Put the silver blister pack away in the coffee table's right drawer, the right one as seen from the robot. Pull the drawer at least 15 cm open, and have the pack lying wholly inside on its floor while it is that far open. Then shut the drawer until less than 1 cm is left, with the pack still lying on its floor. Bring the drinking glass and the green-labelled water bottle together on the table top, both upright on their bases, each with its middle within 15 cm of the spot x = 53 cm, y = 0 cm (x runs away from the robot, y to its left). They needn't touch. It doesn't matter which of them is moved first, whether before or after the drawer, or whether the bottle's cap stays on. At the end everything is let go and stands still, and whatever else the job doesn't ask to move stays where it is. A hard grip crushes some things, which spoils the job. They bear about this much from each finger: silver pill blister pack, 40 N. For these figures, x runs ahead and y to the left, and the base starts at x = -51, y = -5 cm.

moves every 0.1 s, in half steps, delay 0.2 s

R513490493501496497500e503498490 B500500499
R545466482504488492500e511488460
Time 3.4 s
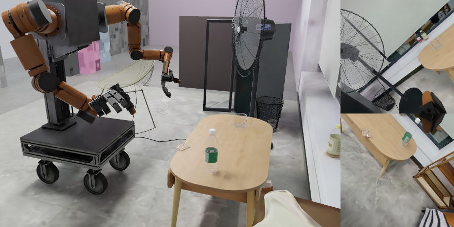C520 R451621566572569487521497598150e351593602 L516651819593537498496506400151e430598863 E500548

R579438472508478487500e523476426
R602418477510466486500e525462402
R606416492511458490500e524446388
R591430510513454495500e519434385
R566458524515454505500e509428393
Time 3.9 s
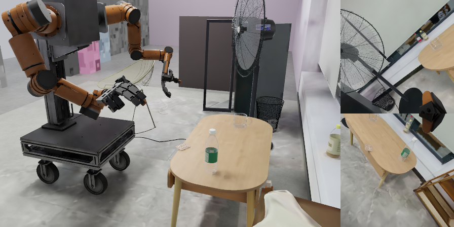C520 R473606562578561512495487599150e354585586 L516651819593537498496506400151e430598863 E500548

R537486527513460512500e502428410
R514502523509472514500e499440432
R504506511504484511500e499462462
R501502504501494504500e499486485
hold
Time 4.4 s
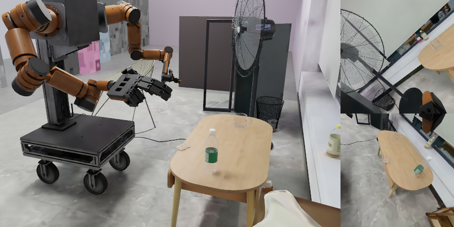C520 R482602569564564542466474591150e356571565 L516651819593537498496506400151e431598863 E500548

hold
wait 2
L491508475504512499476
L483516451509522495476
L471528417514536491500
L460536391519550489500
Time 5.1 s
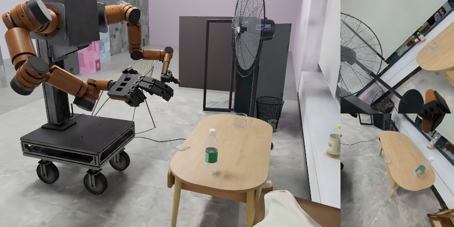C520 R483602569564564543466474590150e357569564 L514653814593536492488510401126e432598862 E500548

L452534379524562485500
L445530373526572478500
L448522382529578473500
L450518393529580469500
L462508409530580464500
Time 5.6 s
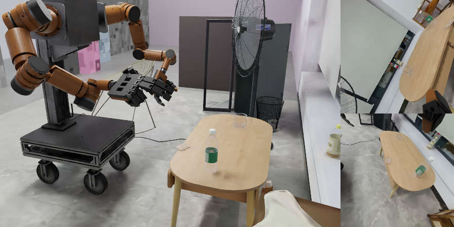C520 R483602569564564543466474590150e357569564 L500662783578528445438538431127e441594854 E500548

L471500423531580462500
L489490438530576460500
L501482449532576457500
L519472457533574455500
L531464462534570452500
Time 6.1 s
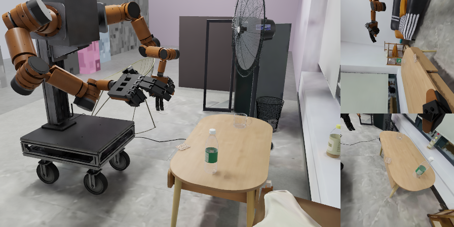C520 R483602569564564543466474590150e357569564 L494662765531530410433574502128e455586840 E500548

L545450465535568448500
L554438466536566445500
L564420465537562443500
L572406462539560442500
L573392460538552440500
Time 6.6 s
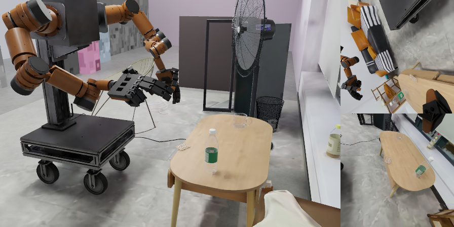C520 R483602569564564543466474590150e357569564 L507648756494557418495582557128e464575828 E500548

L570380459536546439500
L558378459533540442500
L549378459530534445500
L536396464525526455500
L528416471517520464500
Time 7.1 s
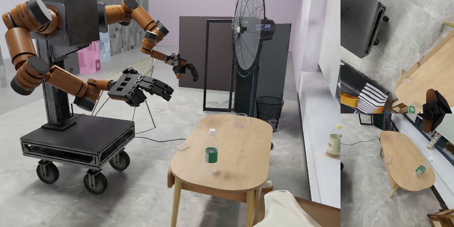C520 R483602569564564543466474590150e357569564 L524617746504583445560542568128e469564819 E500548

L521442480512514475500
L512462487509508484500
L504482494504504492500
L501494497
hold
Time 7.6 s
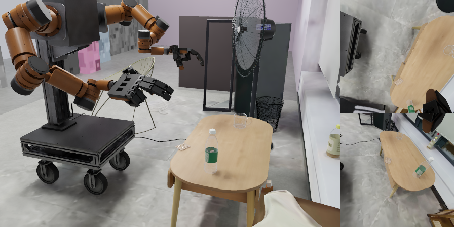C520 R483602569564564543466474590150e357569564 L529603741516587453574521564128e471558816 E500548

hold
B503504498
B506507496
B509511495
B512514494
B514516494
B514517493
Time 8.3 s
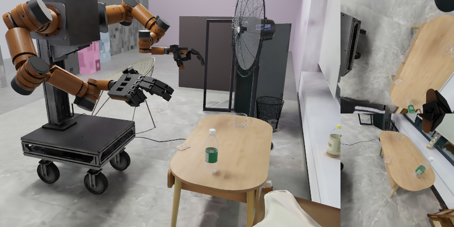C520 R483602569564564542466474591150e357569565 L530603741516587453574521564128e473558816 E500548

B514517493
B514518493
B514517492
B514517493
B514517493
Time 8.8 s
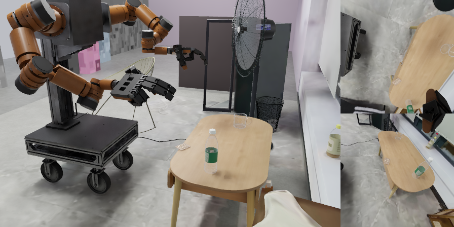C520 R486602571565564541468474591150e360569568 L535603742515587452575521563128e479558818 E500548

B514517492
B514518492
B514518492
B514518492
B514517492
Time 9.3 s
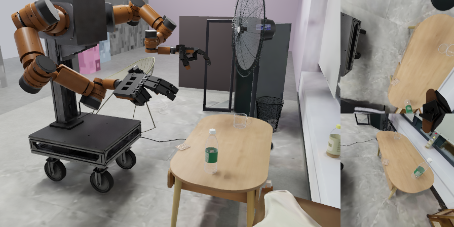C520 R489602572565564540469474591150e363569571 L541603742515587452576521561127e486558819 E500548

B514517493
B514517493
B514517492
B514517492
B514517492
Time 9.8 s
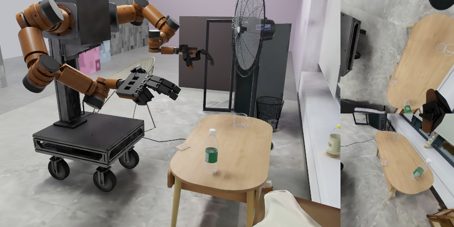C520 R492602573566564539470474592150e365569574 L546603742514587452577521560127e492558820 E500548

B514517493
B514517493
B514518492
B514518492
B514518492
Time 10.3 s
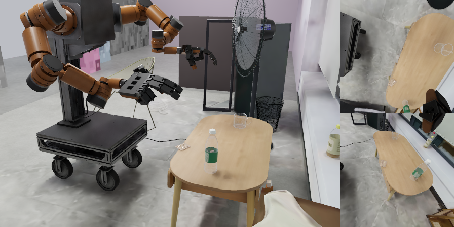C520 R494602574566564538472474592150e368569577 L551603743513587452578521559127e498558821 E500548

B514517492
B514517493
B514517493
B514517493
B514517493
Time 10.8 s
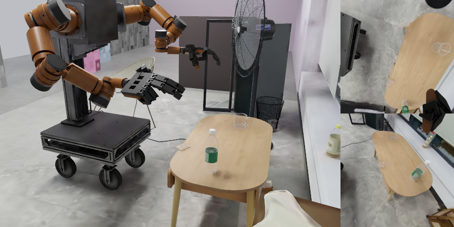C520 R497602575567564537473474593150e371569580 L556603743513587452579521558127e505558822 E500548

B514517492
B514517492
B514518492
B514518492
B514518492
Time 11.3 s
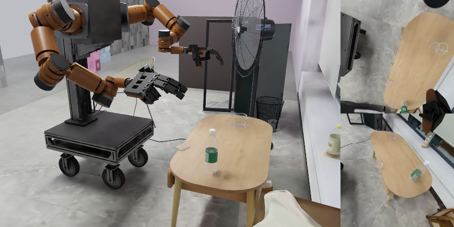C520 R500602576568564536474474593150e374569582 L562603743512587451580521557127e511558823 E500548

B514518492
B514517493
B514517493
B514517493
B514517492
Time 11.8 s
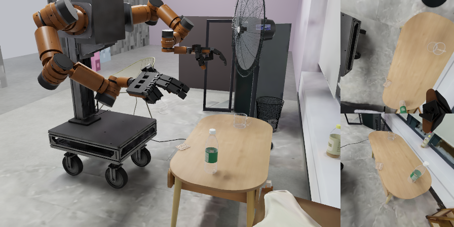C520 R502602577568564535476474593150e377569585 L567603743511587451580521556127e518558823 E500548

B514517492
B514517492
B514517492
B514518492
B514518493
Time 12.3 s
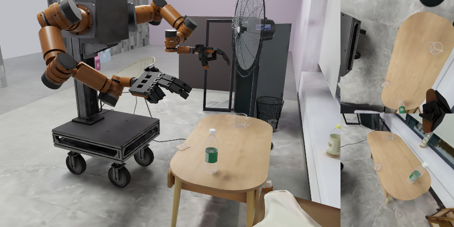C520 R505602578569564534477474594150e380569588 L572603743510587451581521554127e524558824 E500548

B514518493
B514517493
B514517493
B514517492
B514517492
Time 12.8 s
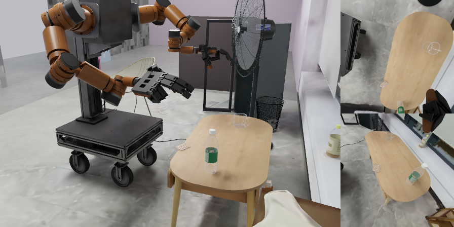C520 R508602579569564533479474594150e383569591 L577603743510587451582521553127e531558825 E500548

B514518492
B514518492
B514518492
B514517492
B514517493
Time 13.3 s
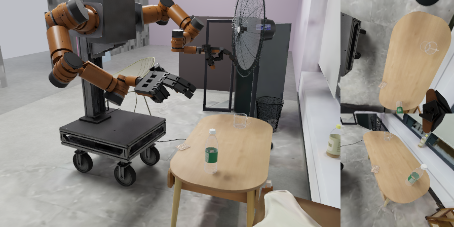C520 R511602579570564532480474594150e386569593 L582603742509587451583521552127e537558825 E500548

B514517493
B513517493
B513517492
B513518492
B514518492
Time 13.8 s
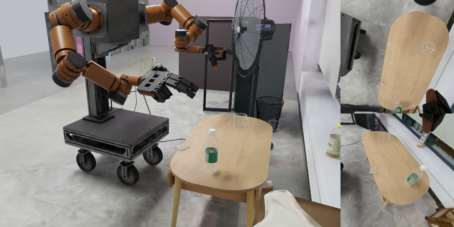C520 R514602580570564531481474595150e389569596 L588603742508587451584521551127e543558825 E500548

B514518492
B514518492
B514517492
B514517493
B514517493
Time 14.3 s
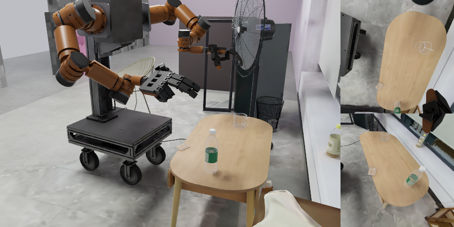C520 R516602581571564530483474595150e392569598 L593603742507587451584521550127e550558826 E500548

B514517492
B514517493
B514517493
B514518492
B513518492
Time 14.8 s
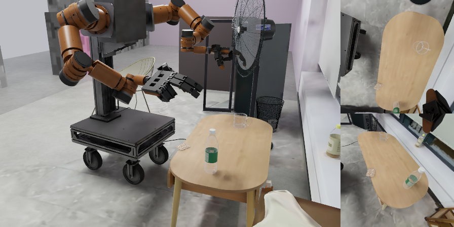C520 R519602581571564529484474595150e395569601 L598603741507587450585521548127e556558826 E500548

B513518492
B513518492
B514517492
B514517492
B514517493
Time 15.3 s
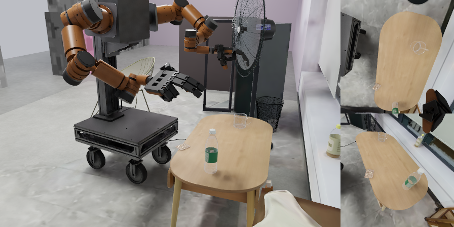C520 R522602582571564528486474595150e398569603 L603603741506587450586521547127e563558826 E500548

B514517493
B514517492
B514518493
B514518493
B513518492
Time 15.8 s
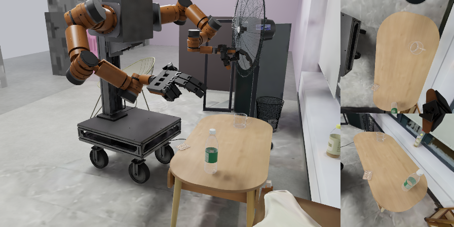C520 R525602583572564527487474596150e401569606 L608603740505587450586521546127e569558826 E500548

B513518492
B513517492
B510513494
B507509496
B505506497
